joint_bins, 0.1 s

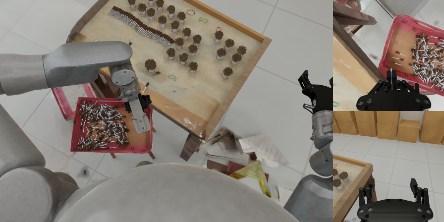R joints 11 11 0 -116 9 53 7, 568 -231 199, 95 15 -27, 16 -99 1, 69. L joints -98 66 117 -115 -5 -1 -69, 310 231 29, -8 -16 -98, -69 72 -6, 2. Camera 114 41 791, 29 13 -95, 42 -91 0

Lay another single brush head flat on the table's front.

128 128 128 128 128 128 128 255 125 122 129 136 127 112 126 0
